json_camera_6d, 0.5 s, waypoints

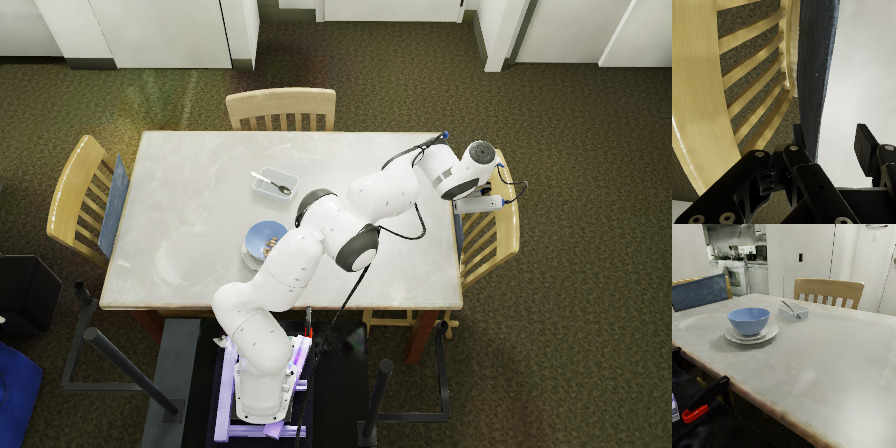R 409 -86 1651, 10 28 95, -99 6 9, 40. Camera 1563, 1 -54 -84
{"arm": {"position": [0.409, -0.086, 1.651], "rotation": [0.027, 0.958, -0.286, -0.994, 0.055, 0.091], "gripper": 0.040}}

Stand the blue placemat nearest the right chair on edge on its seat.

{"arm": {"position": [0.401, -0.080, 1.643], "rotation": [0.029, 0.952, -0.305, -0.995, 0.058, 0.086], "gripper": 0.040}}
